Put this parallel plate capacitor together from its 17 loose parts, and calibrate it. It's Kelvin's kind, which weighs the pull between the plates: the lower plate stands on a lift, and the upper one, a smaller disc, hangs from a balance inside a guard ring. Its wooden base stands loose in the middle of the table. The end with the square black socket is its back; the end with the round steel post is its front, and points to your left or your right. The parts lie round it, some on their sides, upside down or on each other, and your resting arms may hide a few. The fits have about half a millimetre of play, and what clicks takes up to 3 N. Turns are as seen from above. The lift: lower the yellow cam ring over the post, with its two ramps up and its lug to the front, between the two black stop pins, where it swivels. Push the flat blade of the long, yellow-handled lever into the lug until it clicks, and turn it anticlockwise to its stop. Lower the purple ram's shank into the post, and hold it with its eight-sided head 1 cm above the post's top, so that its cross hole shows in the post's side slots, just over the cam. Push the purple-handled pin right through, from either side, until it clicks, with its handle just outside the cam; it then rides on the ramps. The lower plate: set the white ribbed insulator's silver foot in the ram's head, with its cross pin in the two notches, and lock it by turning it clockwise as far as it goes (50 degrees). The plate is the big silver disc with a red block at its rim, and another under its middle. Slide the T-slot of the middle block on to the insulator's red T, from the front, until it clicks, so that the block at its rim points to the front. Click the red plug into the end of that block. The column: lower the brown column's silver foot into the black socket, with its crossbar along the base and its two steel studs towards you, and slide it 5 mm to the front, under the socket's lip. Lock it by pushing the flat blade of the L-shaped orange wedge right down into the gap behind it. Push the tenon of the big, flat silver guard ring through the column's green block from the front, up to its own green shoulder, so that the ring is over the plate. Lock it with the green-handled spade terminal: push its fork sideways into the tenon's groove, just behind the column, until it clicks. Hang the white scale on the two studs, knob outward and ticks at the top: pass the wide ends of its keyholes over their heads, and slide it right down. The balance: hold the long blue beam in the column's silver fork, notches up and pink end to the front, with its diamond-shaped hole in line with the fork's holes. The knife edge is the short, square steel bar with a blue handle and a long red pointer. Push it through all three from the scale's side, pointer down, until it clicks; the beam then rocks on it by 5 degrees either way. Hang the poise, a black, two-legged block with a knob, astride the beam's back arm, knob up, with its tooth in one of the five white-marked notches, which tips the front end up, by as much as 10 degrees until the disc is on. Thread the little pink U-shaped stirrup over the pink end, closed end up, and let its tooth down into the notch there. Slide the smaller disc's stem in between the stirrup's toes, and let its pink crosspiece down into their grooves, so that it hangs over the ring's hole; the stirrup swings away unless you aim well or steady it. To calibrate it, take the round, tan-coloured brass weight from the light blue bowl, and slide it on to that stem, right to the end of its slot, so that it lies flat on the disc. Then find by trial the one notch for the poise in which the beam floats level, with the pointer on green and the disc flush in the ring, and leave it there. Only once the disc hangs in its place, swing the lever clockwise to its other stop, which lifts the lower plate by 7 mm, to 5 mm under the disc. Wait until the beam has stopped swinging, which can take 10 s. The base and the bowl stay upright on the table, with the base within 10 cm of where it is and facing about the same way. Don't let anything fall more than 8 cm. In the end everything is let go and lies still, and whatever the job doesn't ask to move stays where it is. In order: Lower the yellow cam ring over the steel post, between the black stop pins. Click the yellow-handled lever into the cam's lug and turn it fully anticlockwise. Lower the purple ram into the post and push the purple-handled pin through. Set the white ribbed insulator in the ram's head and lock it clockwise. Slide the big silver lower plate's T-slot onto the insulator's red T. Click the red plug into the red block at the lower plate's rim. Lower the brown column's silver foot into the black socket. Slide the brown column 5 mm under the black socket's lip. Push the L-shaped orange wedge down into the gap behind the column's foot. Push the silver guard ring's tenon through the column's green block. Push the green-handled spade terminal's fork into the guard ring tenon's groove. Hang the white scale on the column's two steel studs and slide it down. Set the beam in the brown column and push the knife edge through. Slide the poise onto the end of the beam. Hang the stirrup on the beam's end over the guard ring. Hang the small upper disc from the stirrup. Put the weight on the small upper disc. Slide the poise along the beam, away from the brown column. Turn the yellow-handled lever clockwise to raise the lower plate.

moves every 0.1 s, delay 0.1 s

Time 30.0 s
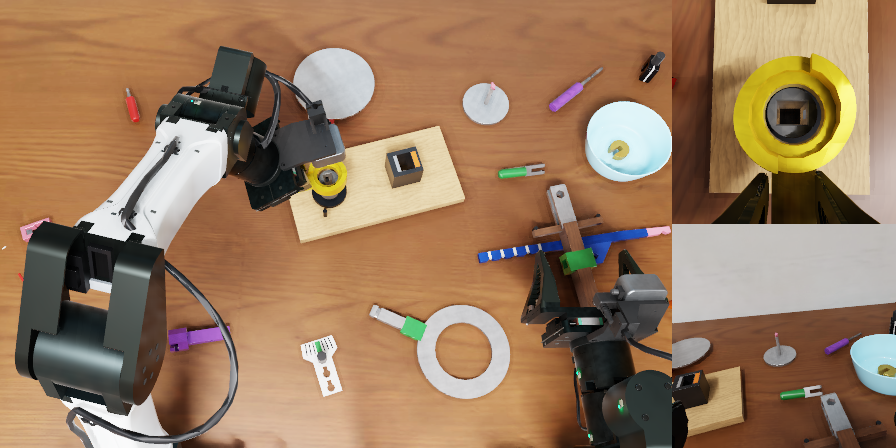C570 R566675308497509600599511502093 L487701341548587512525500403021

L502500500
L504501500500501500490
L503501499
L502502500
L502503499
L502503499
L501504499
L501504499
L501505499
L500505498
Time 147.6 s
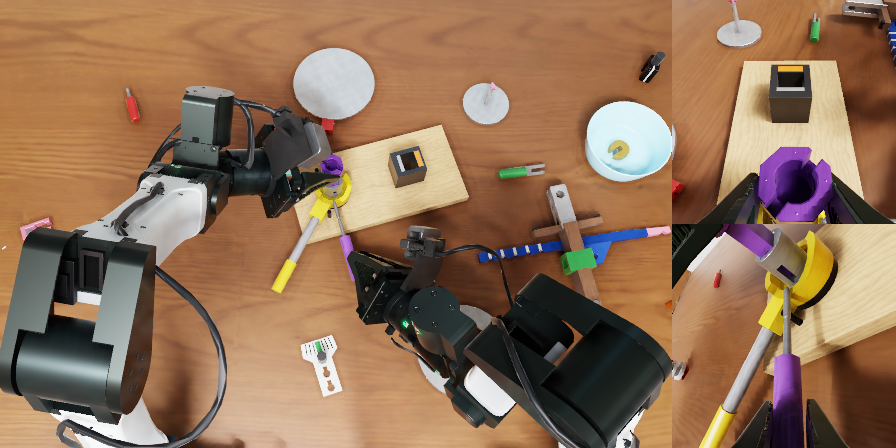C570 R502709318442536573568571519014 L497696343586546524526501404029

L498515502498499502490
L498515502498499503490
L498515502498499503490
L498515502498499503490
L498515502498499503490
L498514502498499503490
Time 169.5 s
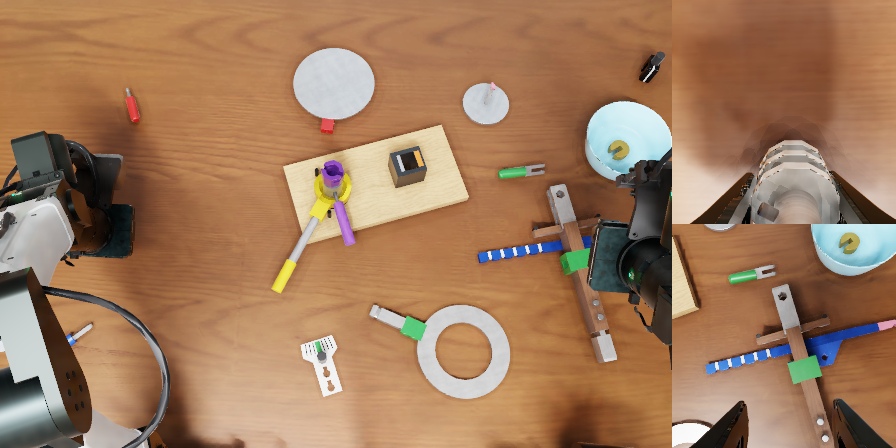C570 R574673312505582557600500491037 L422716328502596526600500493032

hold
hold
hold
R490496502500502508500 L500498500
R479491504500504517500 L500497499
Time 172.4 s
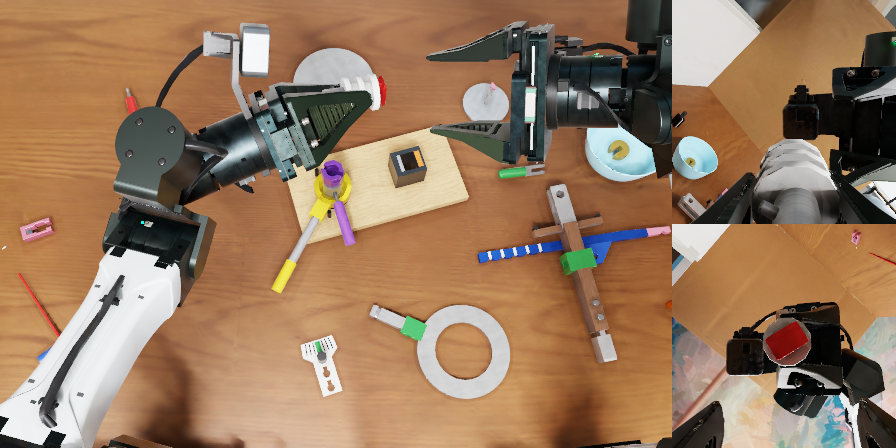C570 R518623329408533518509566425059 L505630332593489536516425436032

R500502500 L501495495499503499490
R500502500 L501495496
R500502500 L501496496
R500502500 L500496496
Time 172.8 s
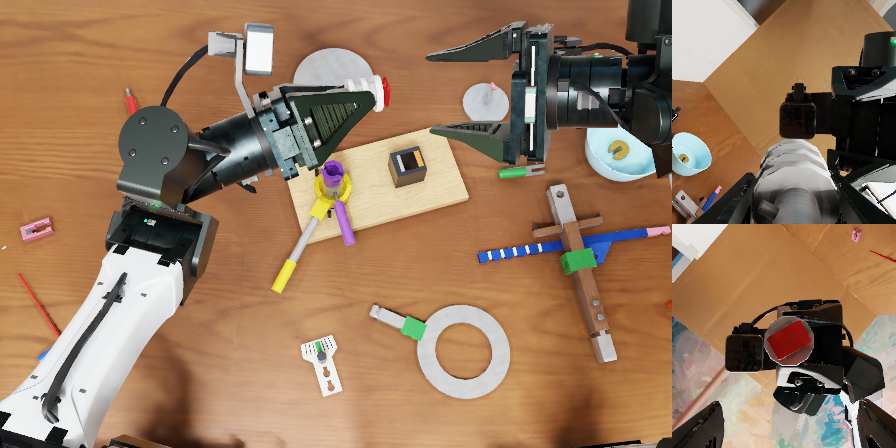C570 R517622329407533518509566425059 L505629331593489535515425436032

R500503500 L500497497
R500502500 L500497498
R500502500 L500497498
L499498499
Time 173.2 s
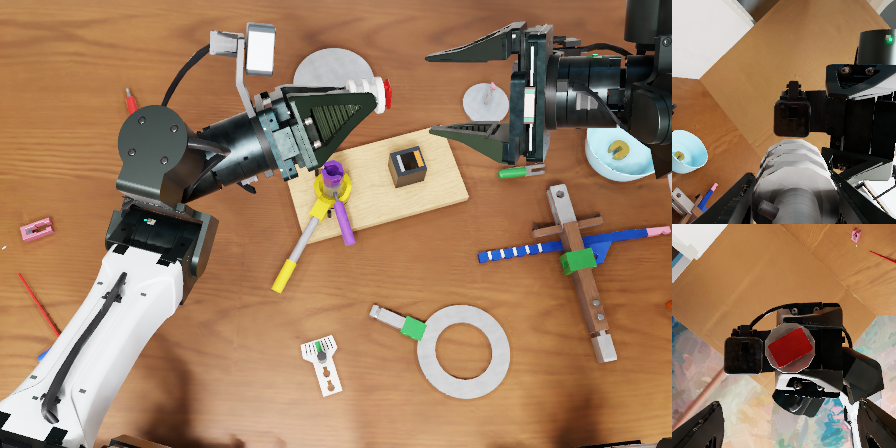C570 R517623329407533518509566425059 L506629331594489533514424436032

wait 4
R495503502498501500500
R490506504497502500500
R485509505497503499500
R483510505497504499500
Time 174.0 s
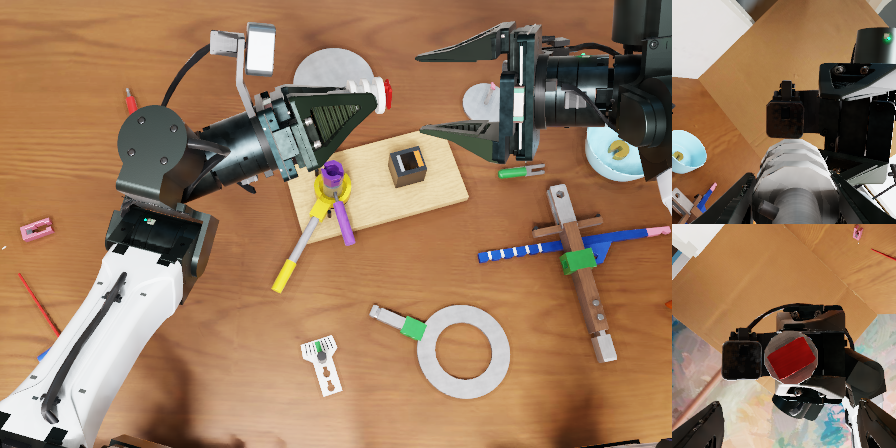C570 R513625330407532517509566425059 L506629331594488533513424436032

R484509505498504499500
R485507503498504499500
R488504502499503498500
R490502502500503498500
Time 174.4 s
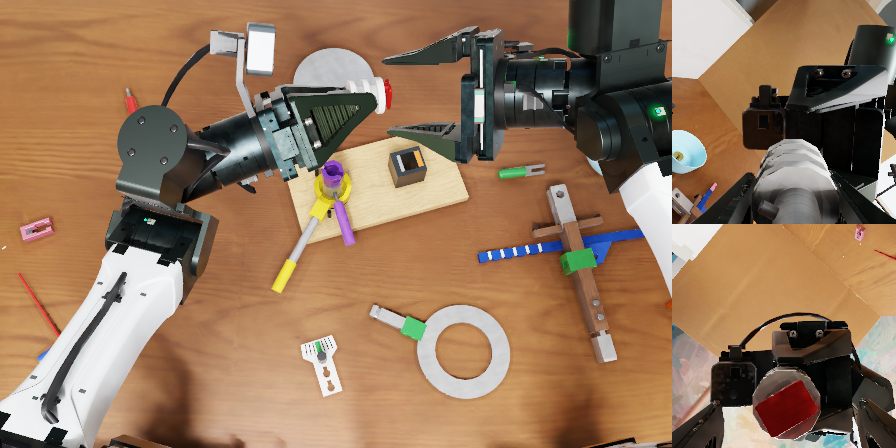C570 R507628331407533517509564424059 L506629331594488533513424436032

R494500503501503499500
R496501503501502499500
R499501502
R500500502
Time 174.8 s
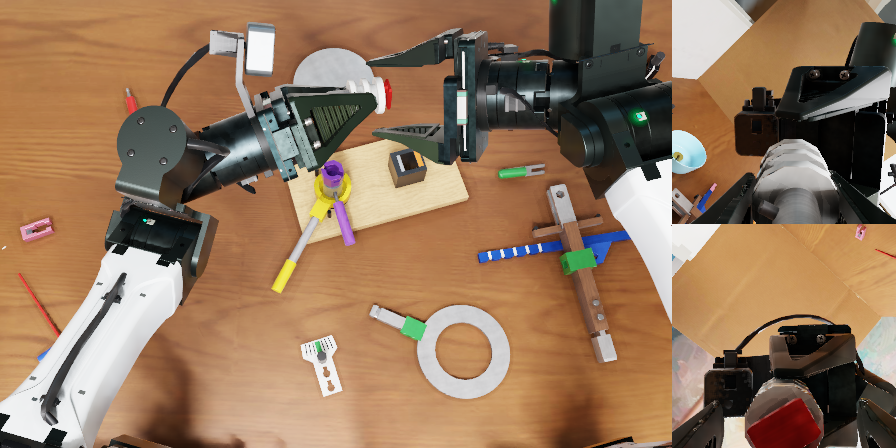C570 R505628331407533517509565424059 L506628330594488533513425436032

R501500503
R502500503
R502500503
R502500503
R501500502
R501499502
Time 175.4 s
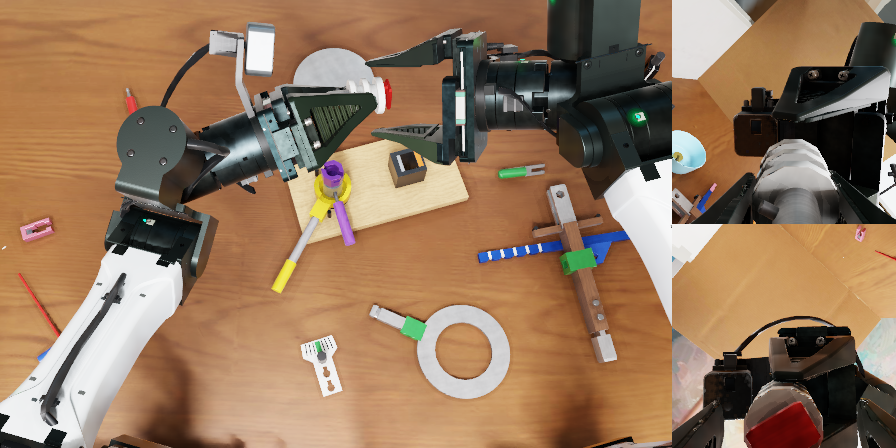C570 R505629331407533518509565424059 L506628330594488533513425436032

hold
hold
hold
hold
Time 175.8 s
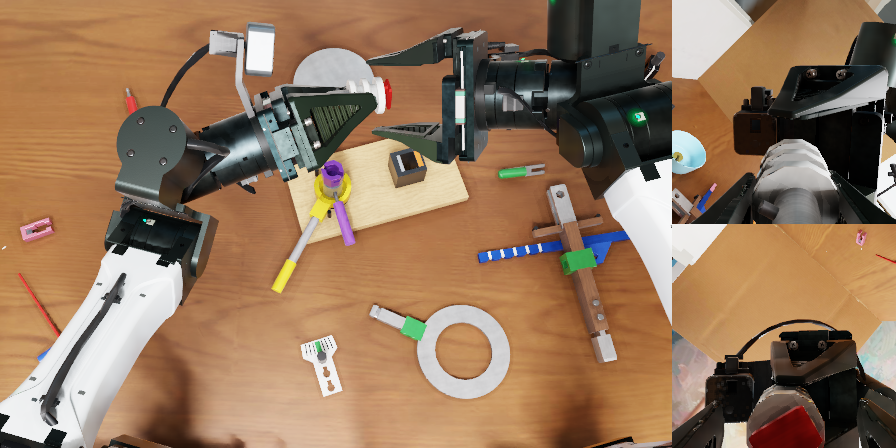C570 R505629332408534518508565424059 L506628330594488533513425436032

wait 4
R500497499
R499496498
R499496498
R499496498
R499497498
R499496498
R499497498
R500497499
R500496499
R500497499
R500497499
hold
hold
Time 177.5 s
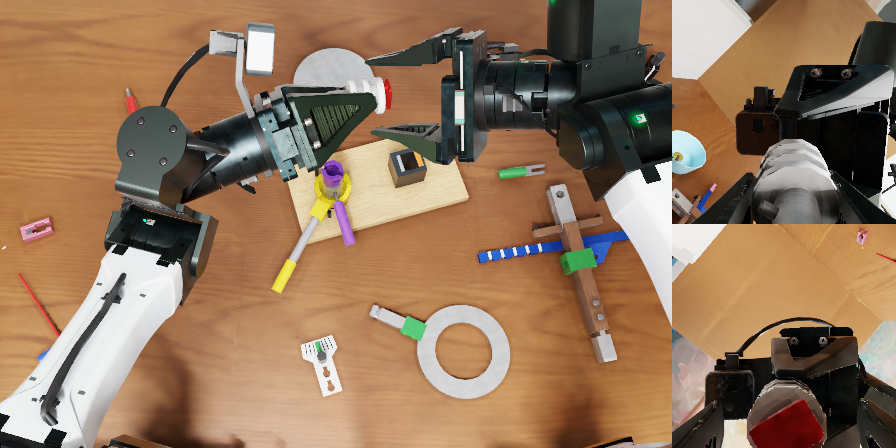C570 R505628331408533519508565425059 L506628330594488533513425436032

hold
hold
hold
R500501500501500500460
R500501500501500500460
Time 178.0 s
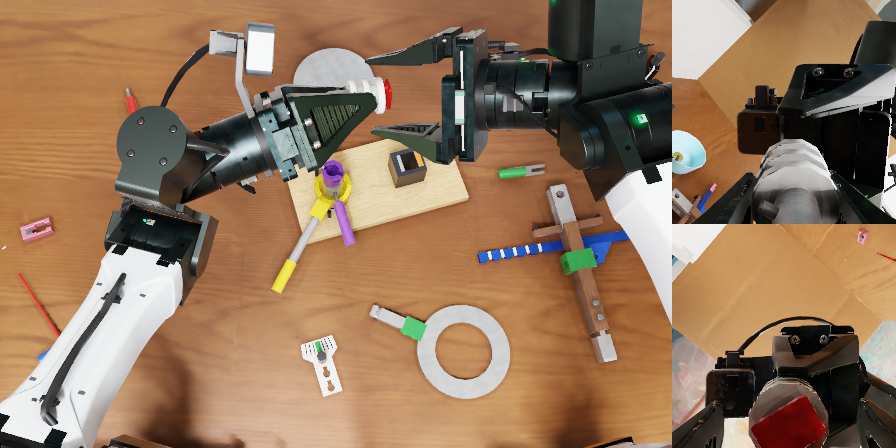C570 R505628331408533519508565425035 L506628330594488533513425436032

R500501500500500500462
R500501501500500500469
R500501501500500500469
R500501501500500500469
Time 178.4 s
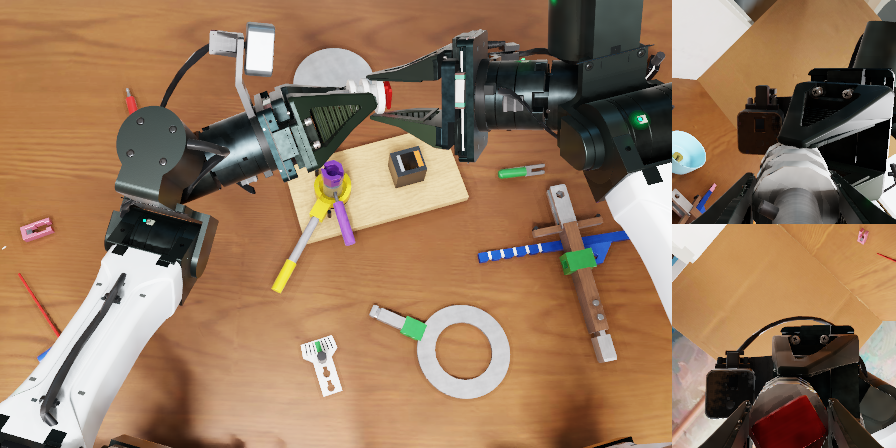C570 R505628331408533519508565425032 L506628330594488533513425436032

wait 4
L500501500500500500527
L500501500500500500527
L500501500500500500522
hold
hold
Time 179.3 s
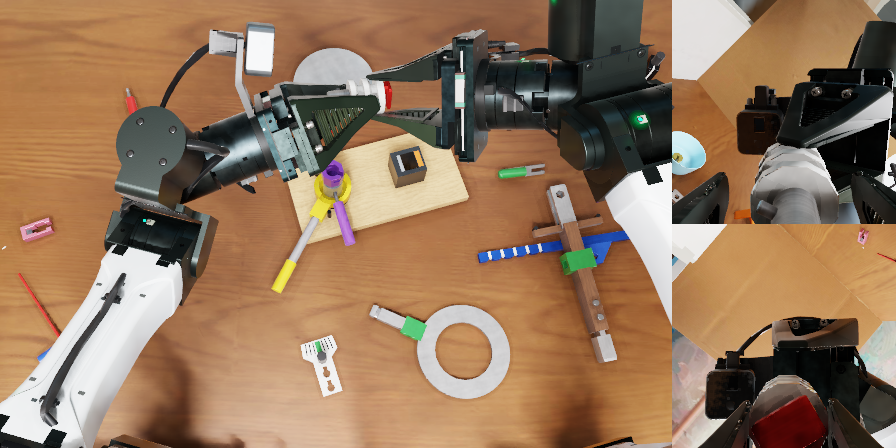C570 R505628331408533519508566425032 L506628330594488533513425435057

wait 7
L497501499
L494501497
L488503494499501500500
L482503492
R500509506508500494490 L477509493499500502500
R499516512517500489490 L476515495499499503500
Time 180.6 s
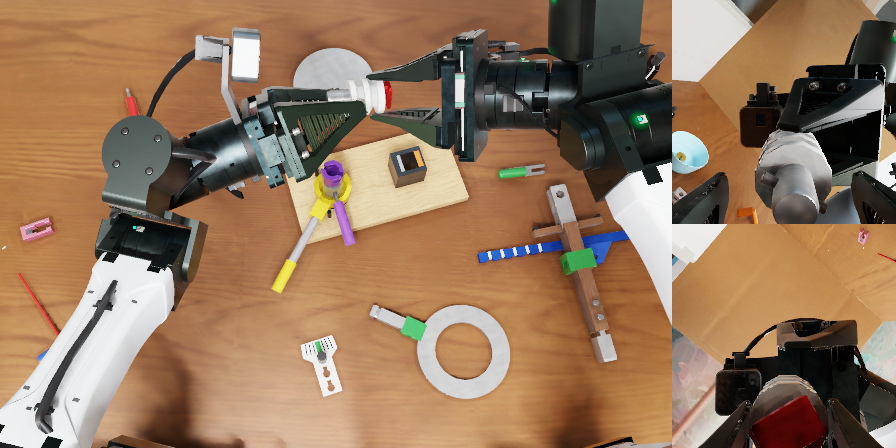C570 R505628332408534520509568427032 L500630329593488534515426435057

R496531520530497478490 L476530501498496505494
R493545525538494469490 L477543507497494507494
R492557529545487460490 L478561512495491511490
R493560530550482454490 L478574516493490514492
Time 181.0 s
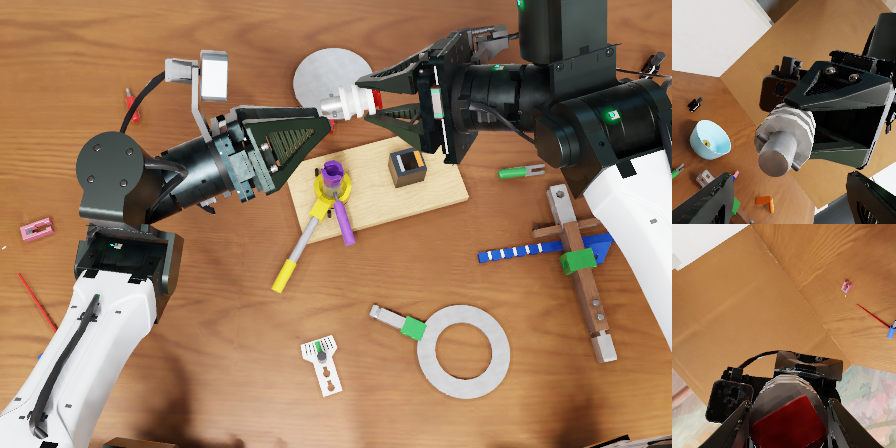C570 R502640336417549526531580448032 L493641330591495540523423440049

R495558528551476451490 L477584516490489516489
R497555525549472449490 L475588515489489518492
R499551521546468449490 L474588512487490520489
R500548519542466449490 L473588510485492521492
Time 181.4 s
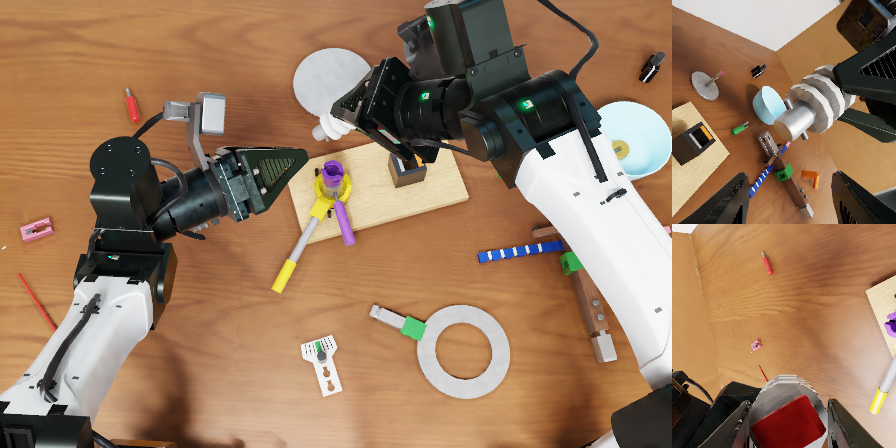C570 R498662342441574533579561504032 L485672333585523548544419461033

R501544515536465451490 L476579506485495519500
R501540512532465453490 L478570503485497517500
R501533509525469460490 L484549502489499513500
R501528507520473466490 L488531505492499509500
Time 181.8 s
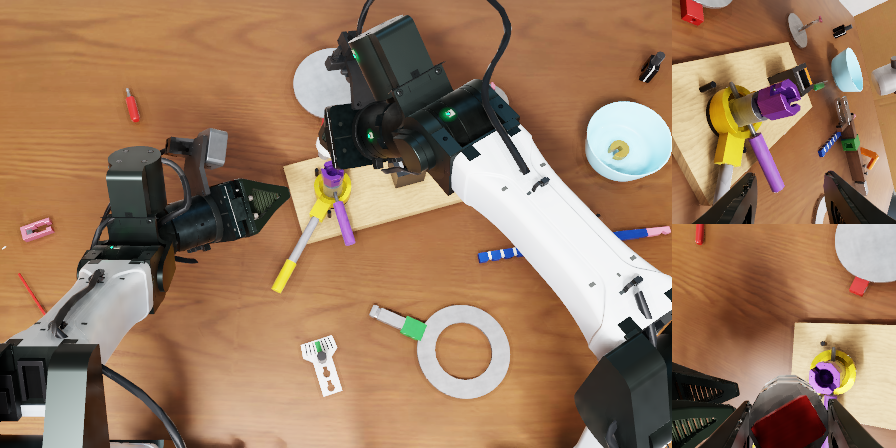C570 R496676343462584538587519545032 L480695331578546542557420481031

R501522505513481476490 L492512508498500505500
R500519504509487484490 L494504509
R501516503505493491490 L496501508
R501517501502497494490 L497501507
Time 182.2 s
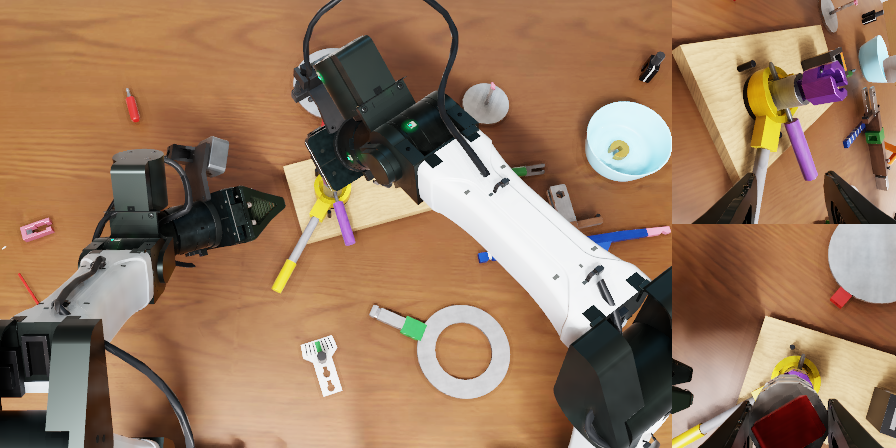C570 R495679344468585542582503557032 L479697331577548541559422481031

R503520497499499495490 L497501506
R503519497499499495490 L497501506
R503516497498499496490 L497501505
R503514498498499496490 L498501503
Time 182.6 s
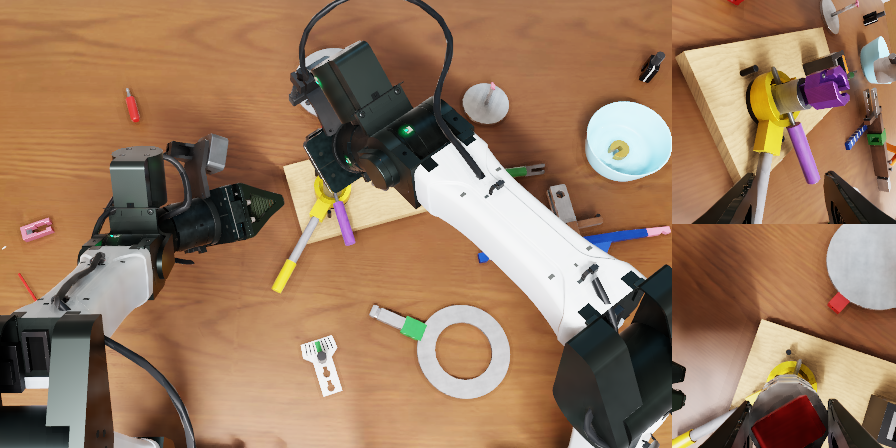C570 R495681344469585542582502558032 L478697333577549542560422481031

R502513498499499496490
R502513498499499496490
R503513498499499496490
R503513497498499496490
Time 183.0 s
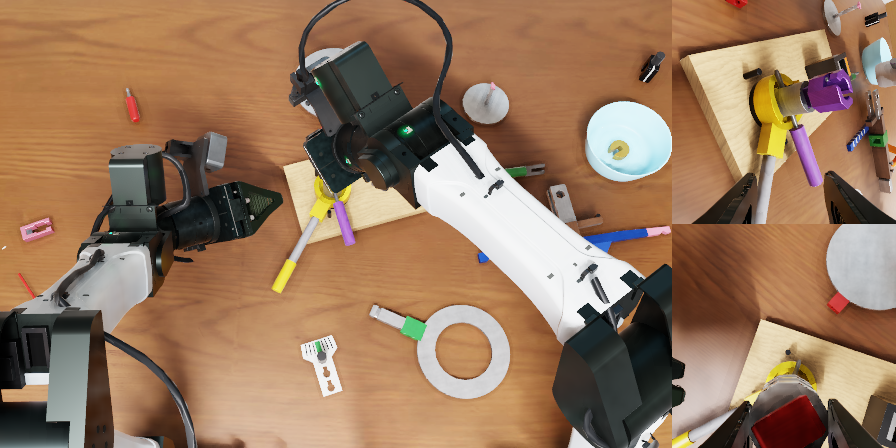C570 R495682344470586542582501558032 L478697333577549542560422481031

R502511498498500497490
R501507498
R501503498
hold
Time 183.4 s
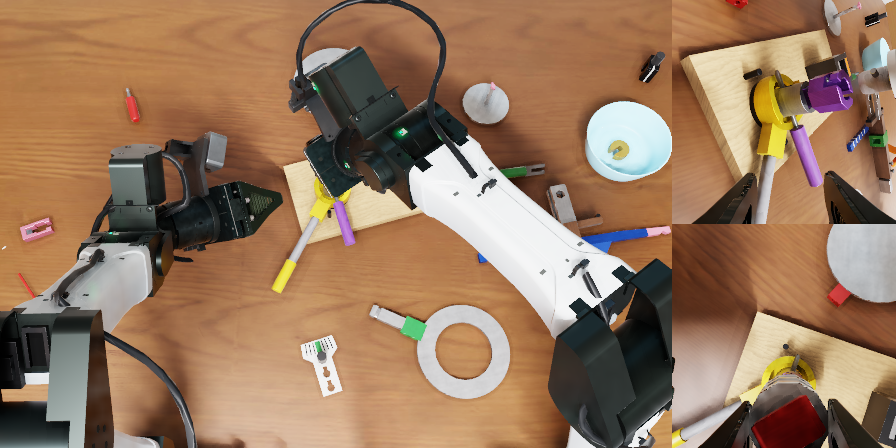C570 R496684343471587541581500558032 L478697333577549542560422481031

hold
hold
R500502499501499499490
R500503499502498498490
R500503499
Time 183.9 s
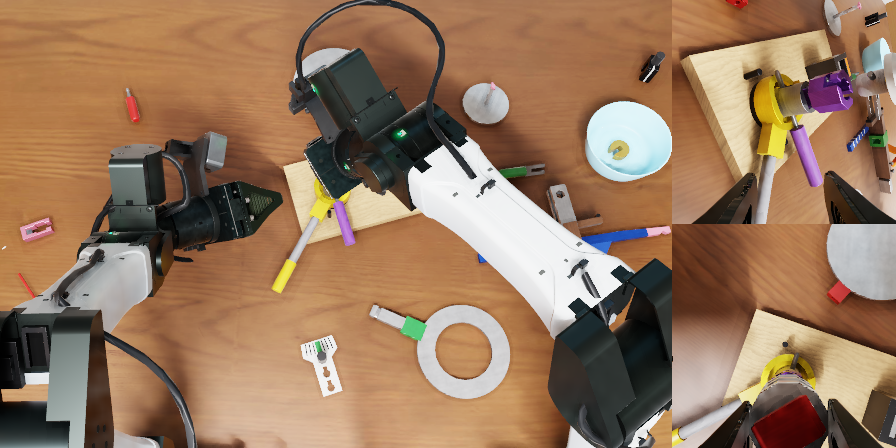C570 R496685343472587540581499558032 L478697333577549542560422481031

R499500502
R499499502
R499499502
R499499502
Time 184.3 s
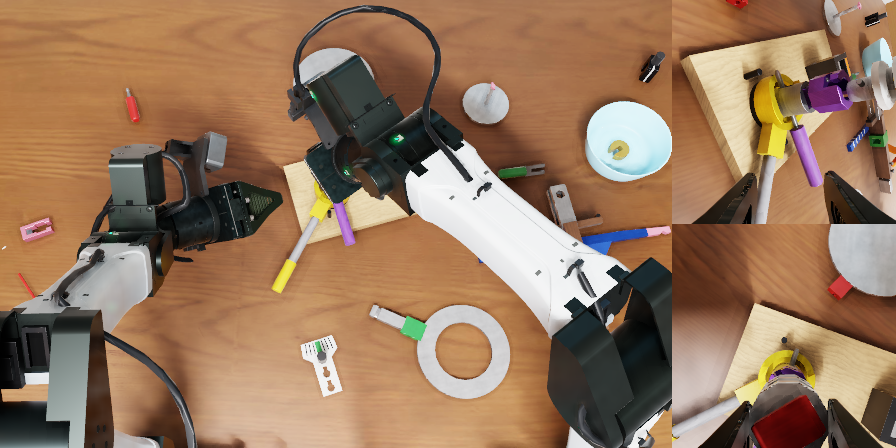C570 R496687343473587541581498559032 L478697333577549542560422481031

R499498502
R499497502
R499498502
R499498502
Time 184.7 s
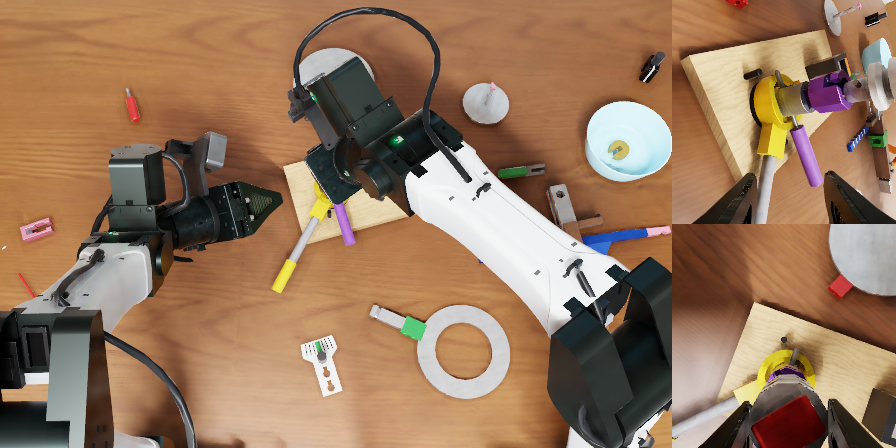C570 R496687343473587541580497559032 L478697333577549542560422481031

R499498501
R499499501
hold
hold
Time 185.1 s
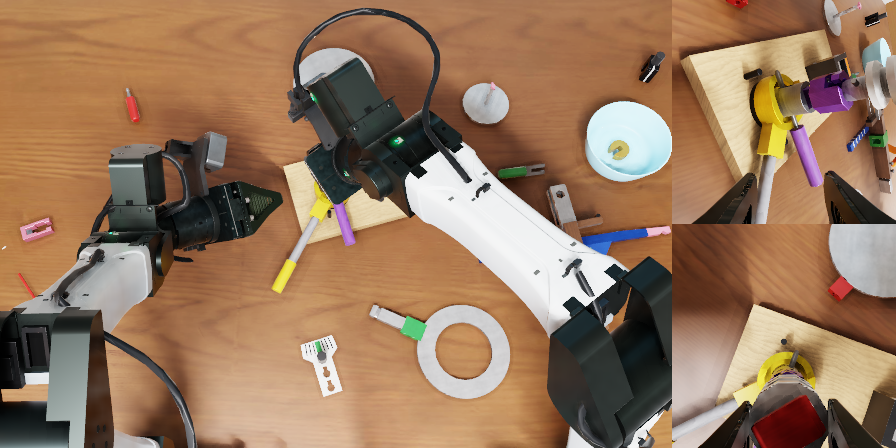C570 R496687343472587541580497559032 L478697333577549542560422481031

R500499501
R500500500
hold
R500501500
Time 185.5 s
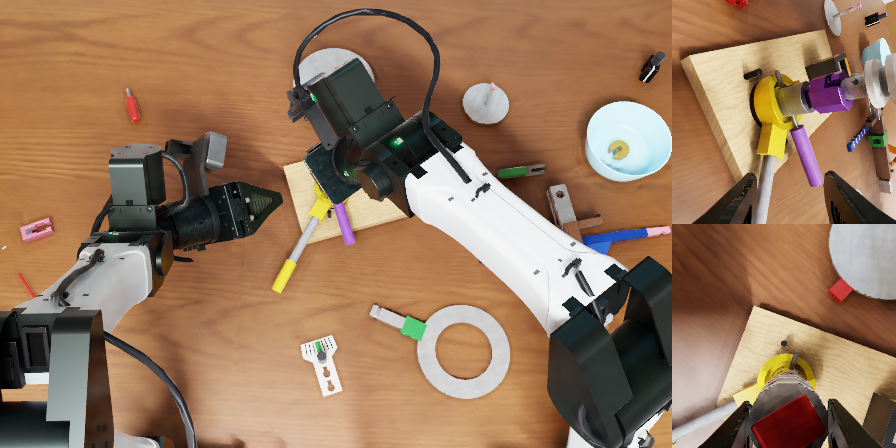C570 R496688343472587541580497559032 L478697333577549542560422481031

hold
R500501500
R500503500
hold
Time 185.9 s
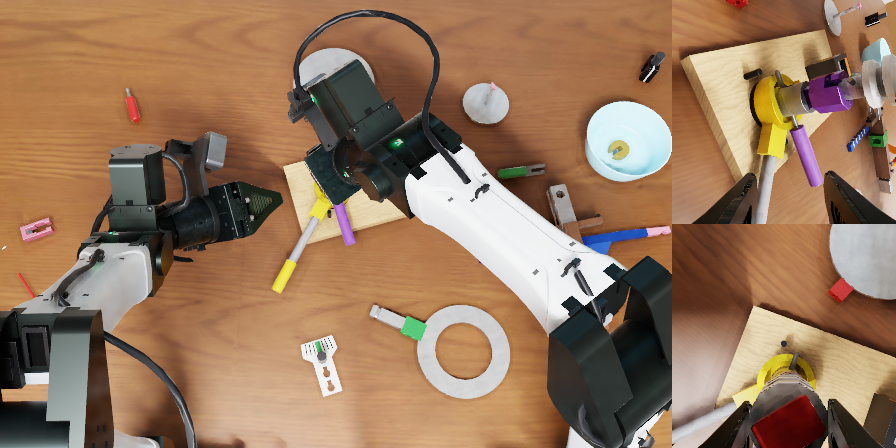C570 R496688343472587542580497559032 L478697333577549542560422481031

hold
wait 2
R500502500
R500504499
R501507499
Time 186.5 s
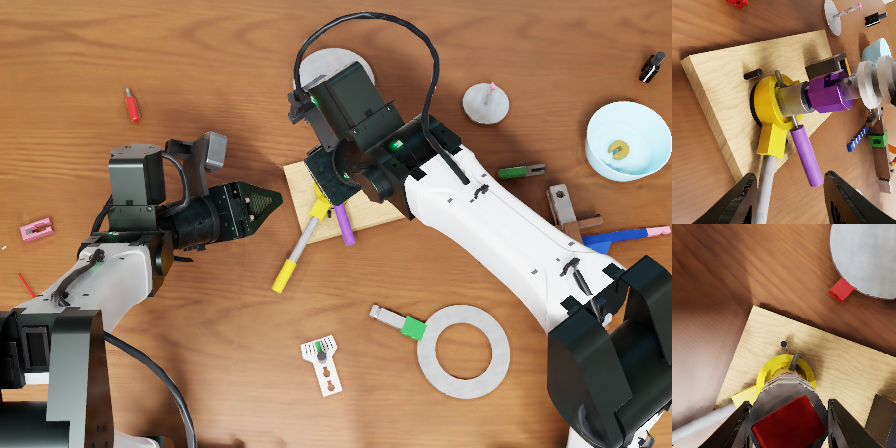C570 R496689343472586542580497559032 L478697333577549542560422481031

R501508499
R500506500
R500506500
R500508500
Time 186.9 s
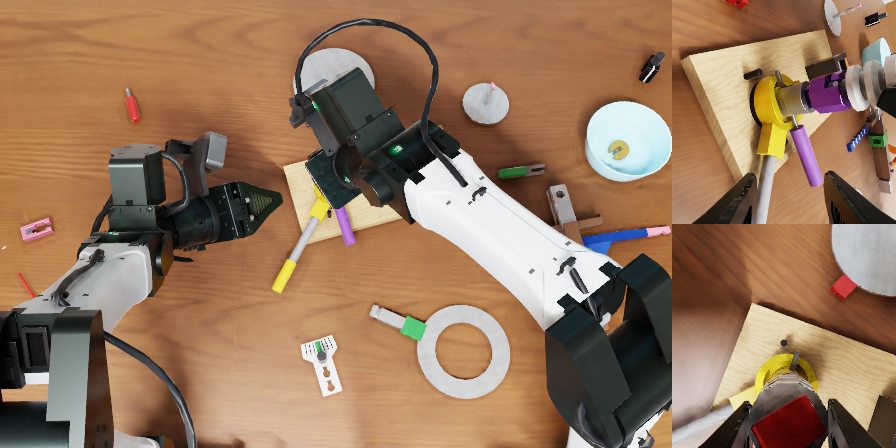C570 R496691343472586542580497559032 L478697333577549542560422481031

R500508499
R501507499
R500504500
R500504500
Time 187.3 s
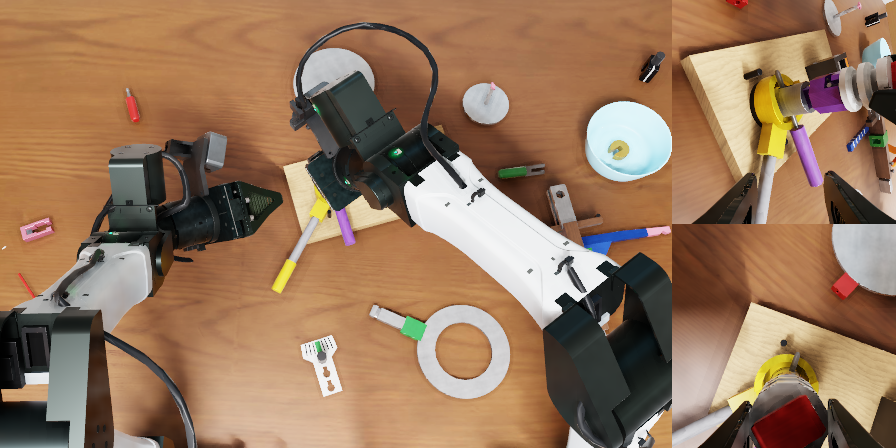C570 R496692343472586542580497559032 L478697333577549542560422481031

R500504500
R500504500
R500504500
R500503500
R500502500
R500502500
R500502500
R500502500
R500502500
R500502500
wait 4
R501501500499504500490
R501501500499508500490
R501500500499512500490
R501501500499515501490
R501501500499516501490
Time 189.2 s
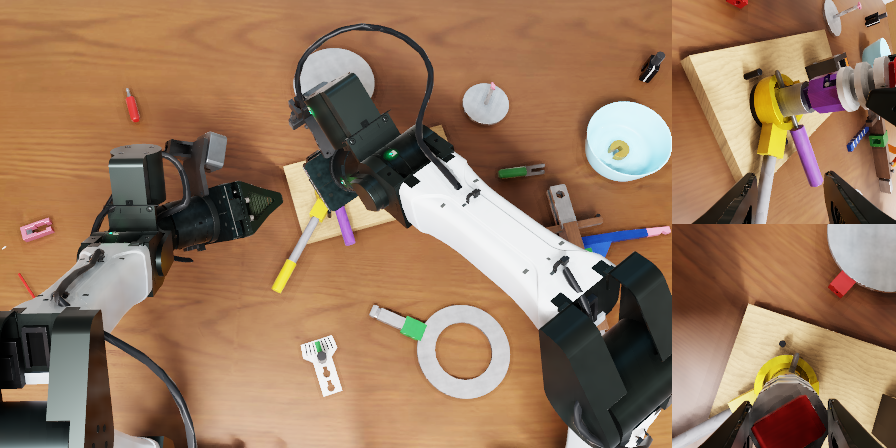C570 R496692343475586544584497554032 L478697333577549542560422481031

R501501500499516501490
R501500500499516501490
R501501500499516502490
R501501500499516502490
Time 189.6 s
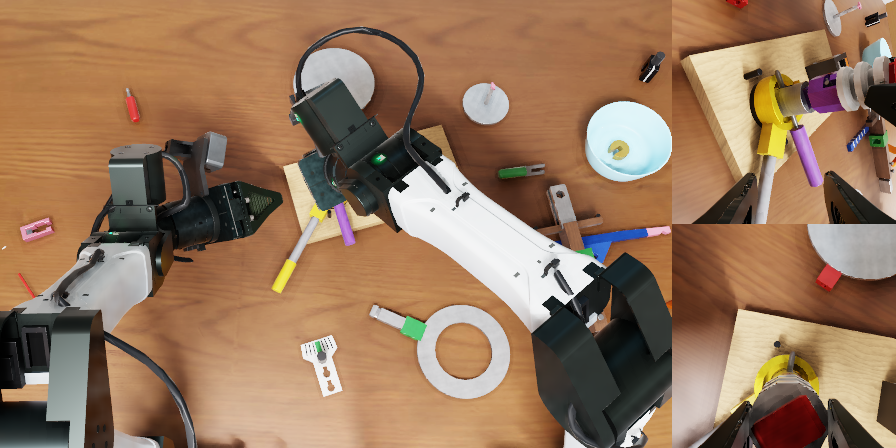C570 R496692343481586547591497542032 L478697333577549542560422481031

R501501500499516502490
R501501500499516501490
R501501500499516501490
R501501500500516502490
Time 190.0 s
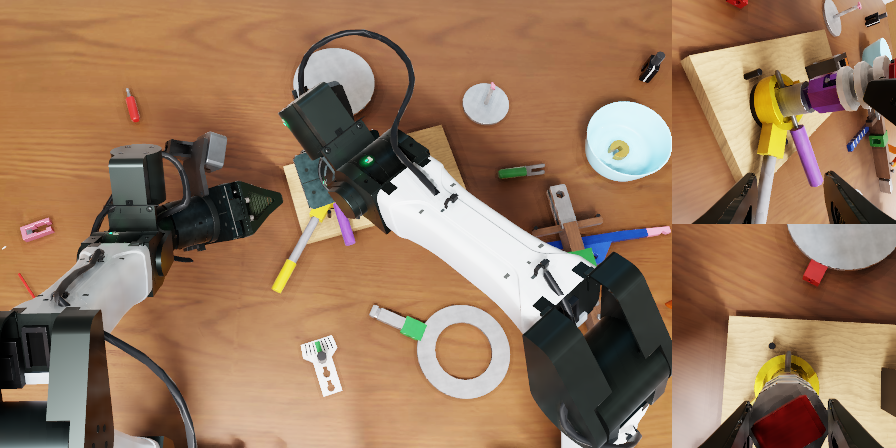C570 R496692343488587549595497530032 L478697333577549542560422481031

R501501500500516502490
R501501500499516502490
R501501500499516502490
R501501500500516502490
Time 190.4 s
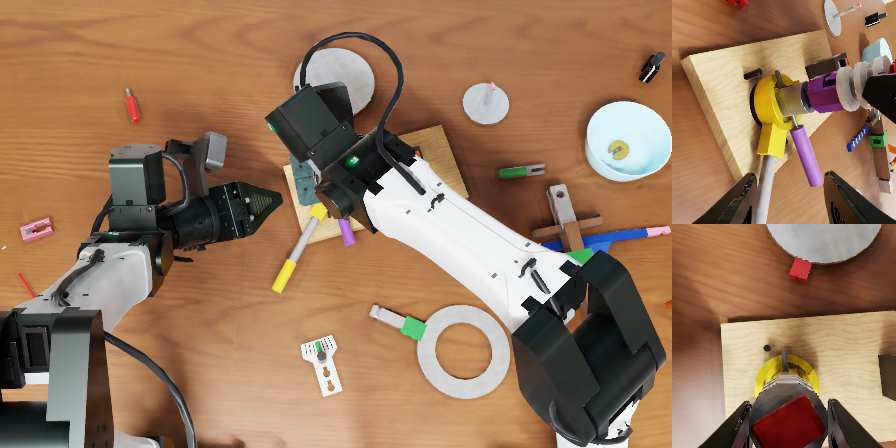C570 R496692343494587550599497517032 L478697333577549542560422482031

R501501500500516502490
R501501500500517502490
R501501500500517502490
R501501500500516502490
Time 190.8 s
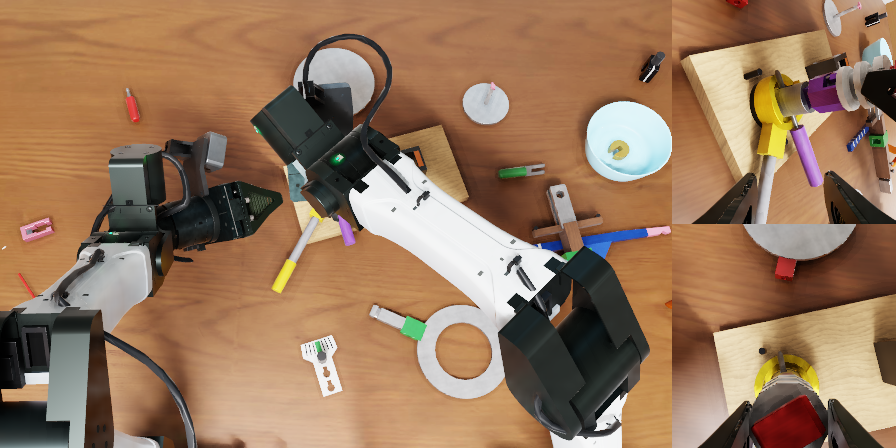C570 R496692343502587550600497501032 L478697333577549542560422482031

R501501500500516502490
R501501500501516502490
R501501500501516502490
R501501500501516502490
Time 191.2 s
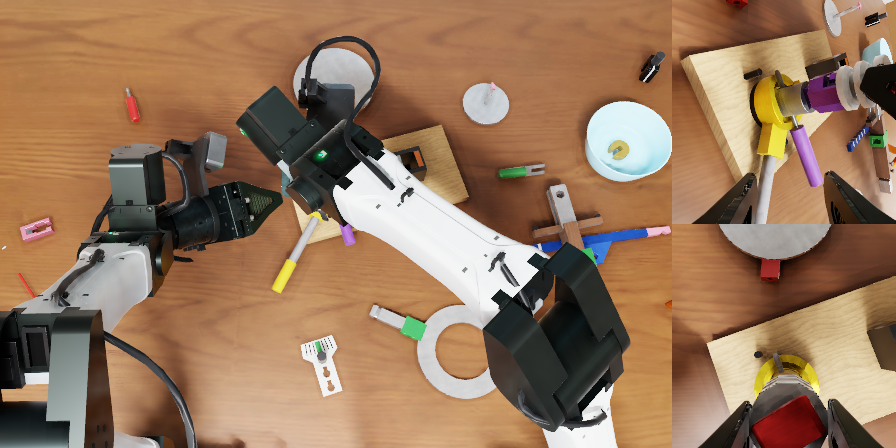C570 R496692344509586549599496488032 L478697333577549542560422482031

R501500500501516503490
R501500500501516503490
R500500500501516503490
R500500500501512502490
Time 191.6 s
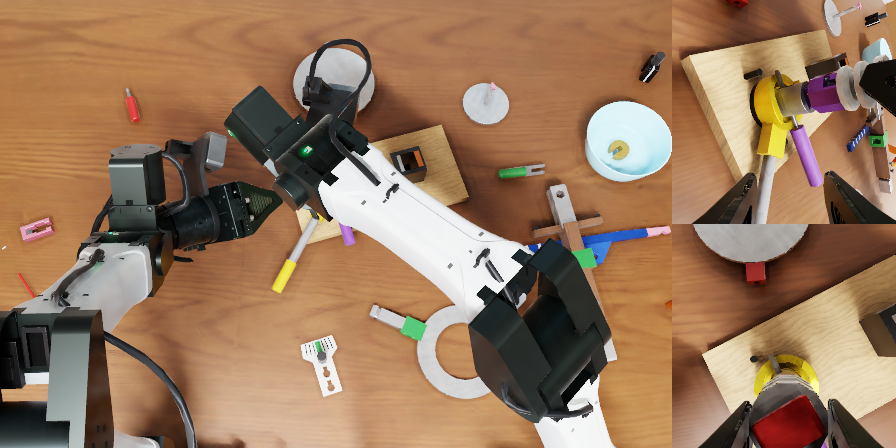C570 R496692344515586548597497475032 L478697333577549542560422482031

R500500500501509502490
R500500501501506502490
R500500501501504502490
R500501500500503502490
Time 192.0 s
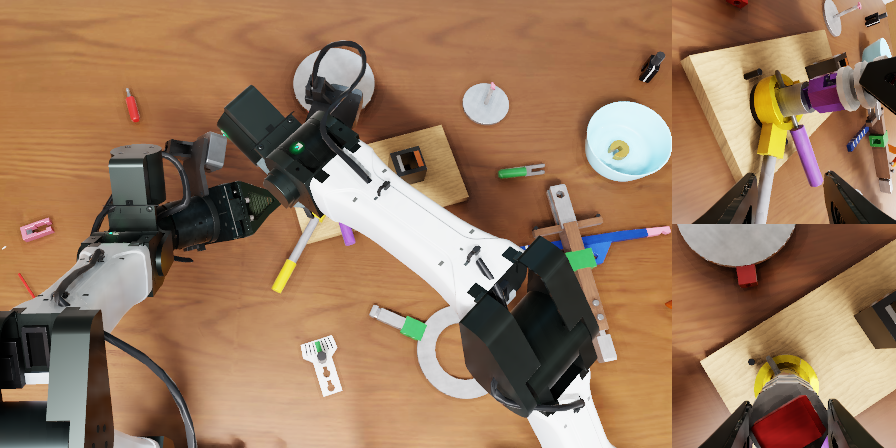C570 R496692344517586548596497471032 L478697333577549542560422482031

hold
R501501500500502501527
R500500500500502501527
R500500500500501500522
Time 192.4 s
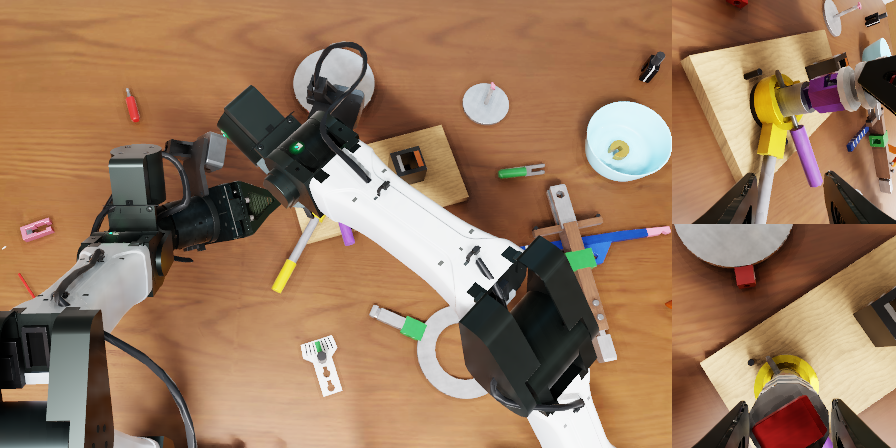C570 R496694343518587546595497470057 L478697333577549542560422482031

R500494500
R499490501
R499490501
R499490501
R499490501
R499491501
R499491501
R499491501
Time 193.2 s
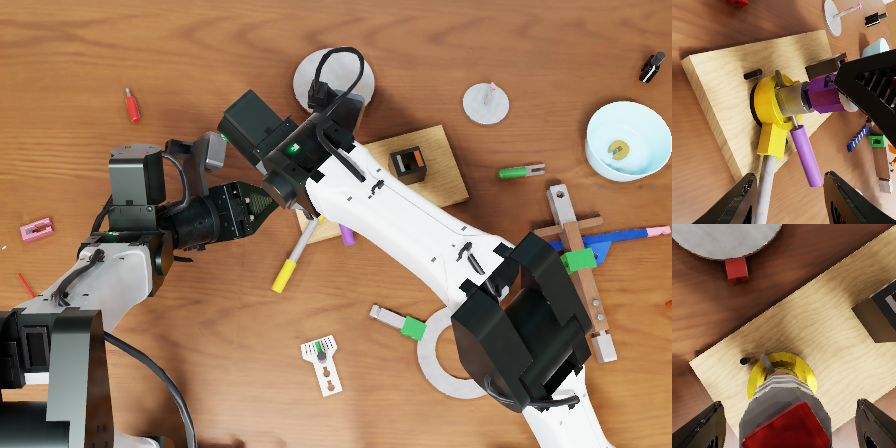C570 R496694343518587546595496469058 L478697333577549542560422482031

R499492501
R499495501
R499498501
hold
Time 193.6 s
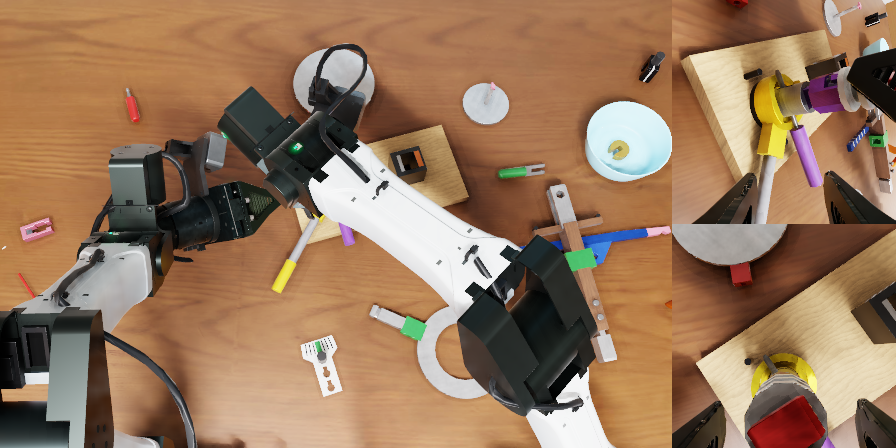C570 R496693343518587547595498469058 L478697333577549542560422482031

hold
R500498499
R501498498499500500500
R499493495
R498488493499499500500
R496477489500497502500 L499498512501498504500
R496470485499495504500 L497496524503497507500
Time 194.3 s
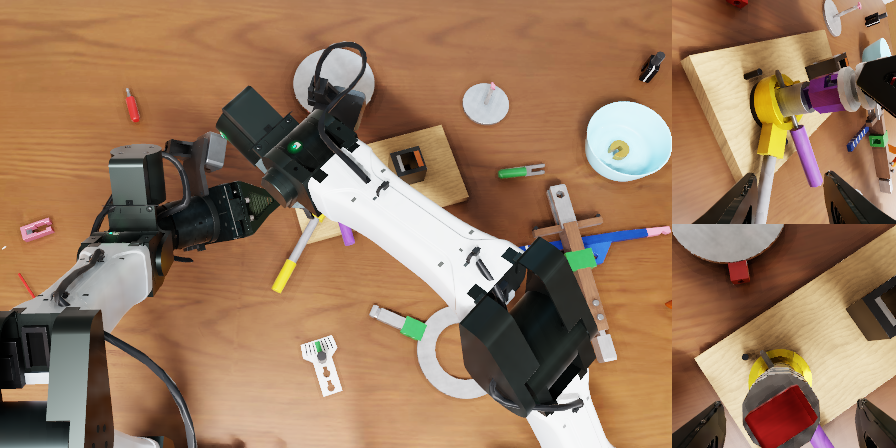C570 R496690341518587546595496470058 L478697333576549542560422482031

R505460478498492507500 L495492547504494514500
R513455473496489510500 L494491561504493519500
R531461462494484509500 L500492570503493526506
R543473455491480507500 L504495572502493530506
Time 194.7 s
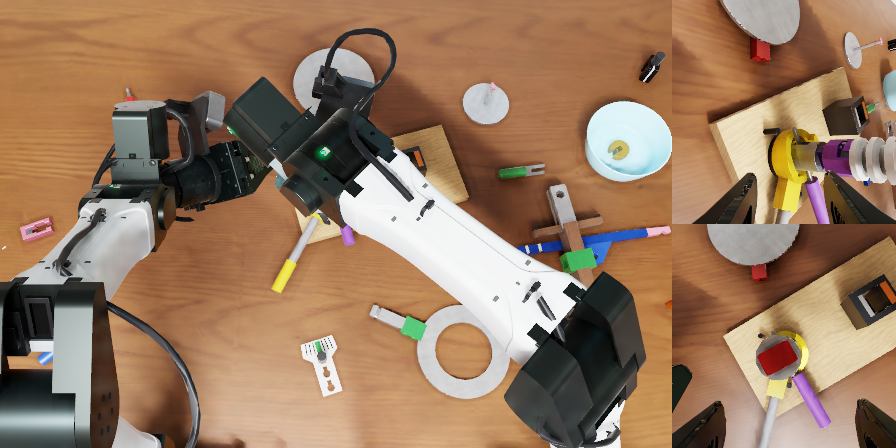C570 R501670331502587548598509481058 L477693354563563546574434488035

R557490459491479503500 L510500563500494533507
R563500465493478500500 L512504554498495534500
R568511472496479495500 L515509538497498534505
R569516478498479492500 L516511528497500533500
